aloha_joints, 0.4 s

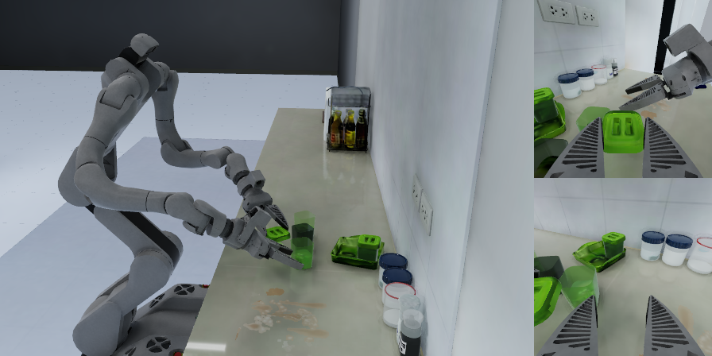R joints -69 -48 14 -99 34 -26 29, 570 -385 83, 77 34 -54, 40 -92 0, 85. L joints 49 -3 36 -103 11 36 -25, 502 -263 120, 52 -77 -38, -83 -56 0, 70. Camera 643 -1827 873, -10 93 -34, 99 11 0
[0.858, -0.045, 0.621, -1.797, 0.196, 0.622, -0.435, 0.59, -1.208, -0.838, 0.252, -1.733, 0.599, -0.462, 0.514, 0.71]

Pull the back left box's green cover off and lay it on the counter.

[0.915, -0.039, 0.635, -1.717, 0.201, 0.507, -0.380, 0.55, -1.101, -0.670, 0.226, -1.981, 0.674, -0.771, 0.083, 0.62]
